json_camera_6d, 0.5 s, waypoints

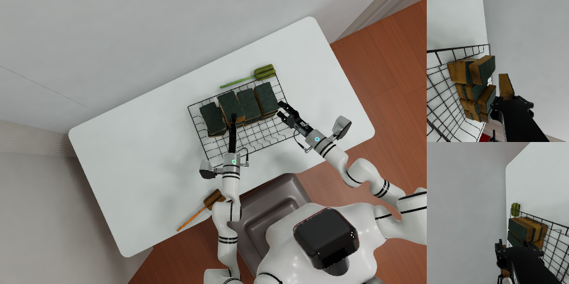R 242 -114 1056, -63 -65 42, 13 44 89, 61. L 74 -81 1053, 8 -92 38, -12 -39 -91, 26. Camera 1225, 0 -8 -100
{"right": {"position": [0.242, -0.114, 1.056], "rotation": [0.766, -0.613, 0.192, 0.132, 0.443, 0.887], "gripper": 0.061}, "left": {"position": [0.074, -0.081, 1.053], "rotation": [-0.990, -0.024, 0.141, -0.121, -0.389, -0.913], "gripper": 0.026}}

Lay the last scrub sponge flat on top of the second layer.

{"right": {"position": [0.292, -0.164, 1.060], "rotation": [0.791, -0.563, 0.240, 0.206, 0.615, 0.761], "gripper": 0.062}, "left": {"position": [0.072, -0.083, 1.091], "rotation": [-0.990, -0.026, 0.139, -0.118, -0.393, -0.912], "gripper": 0.018}}
